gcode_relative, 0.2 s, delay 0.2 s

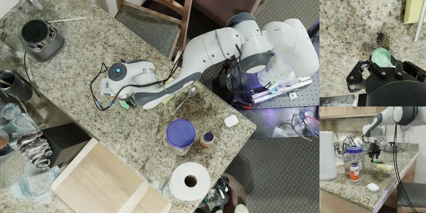R 731 146 13, 0 0 -100, -63 77 0, 68. Camera 601 573 1401, -1 -27 -96, -100 4 0

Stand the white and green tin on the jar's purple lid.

G91 G1 X-23.2 Y20.1 Z39.0 A0.0 B0.0 C0.0 S28.0
